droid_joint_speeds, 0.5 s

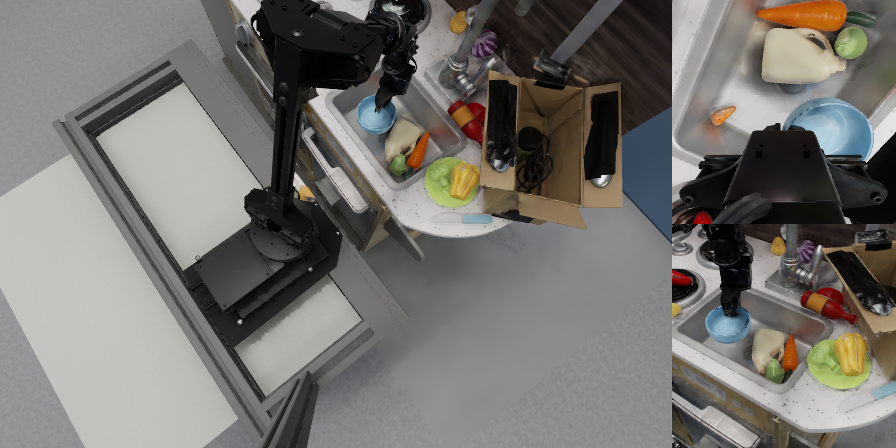R joints 20 21 20 2 49 80, 303 112 104, -2 -1 -100, -87 -49 2, 6. Camera -6 -141 691, 14 19 -97, 80 -60 0

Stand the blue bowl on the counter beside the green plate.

[-0.29, -0.20, 0.35, 0.00, -0.13, -0.52, 1.00]
